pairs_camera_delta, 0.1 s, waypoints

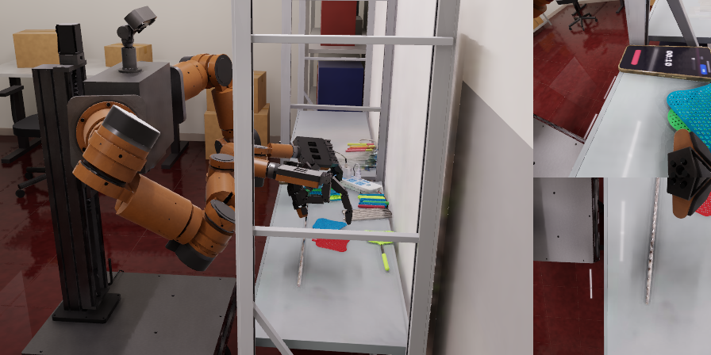R 140 111 1758, 0 94 35, -69 -25 68, 112, tips -95 -59 161, -150 -177 144, -125 -198 142, -37 -90 43, -19 -109 35. L 191 19 2320, -19 75 63, 60 -42 68, 81, tips -91 65 156, -134 160 147, -99 169 151, -37 90 43, -19 109 34. Camera 851, 0 -94 -34

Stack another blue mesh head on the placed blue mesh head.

R: position x=+0 y=+0 z=+0 rotation rx=-0.2 ry=-0.2 rz=+0.2 grip=-1 thumb thumb_x=+1 thumb_y=+0 thumb_z=+0 index index_x=-1 index_y=-1 index_z=+0 middle middle_x=+0 middle_y=+0 middle_z=+0 ring ring_x=-1 ring_y=-1 ring_z=-1 little little_x=+0 little_y=+0 little_z=-1 | L: position x=+0 y=+0 z=+0 rotation rx=+0.0 ry=-0.6 rz=+0.2 grip=-1 middle middle_x=-2 middle_y=+2 middle_z=+0 ring ring_x=+0 ring_y=+0 ring_z=+1 little little_x=+0 little_y=+0 little_z=+1
